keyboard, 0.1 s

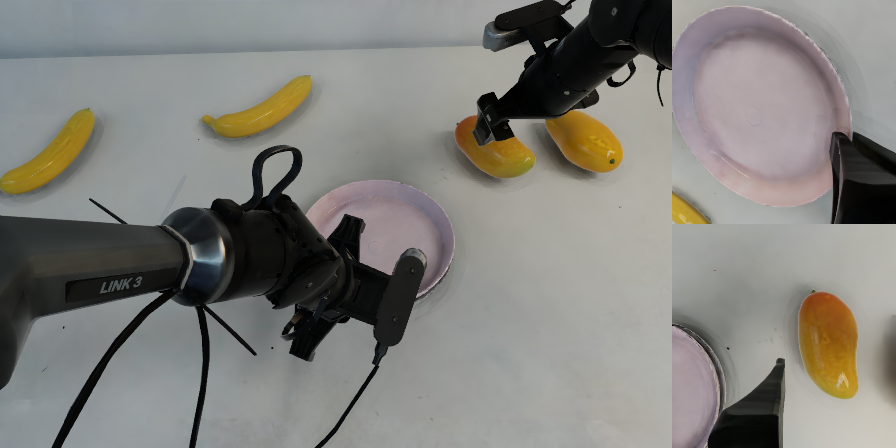R 200 466 527, -21 89 40, 90 2 44, 92. L -12 529 320, 18 91 37, -39 41 -82, 4. Camera 564, -3 78 62, 100 4 0

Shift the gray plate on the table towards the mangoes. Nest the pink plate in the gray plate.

L> r1 z15
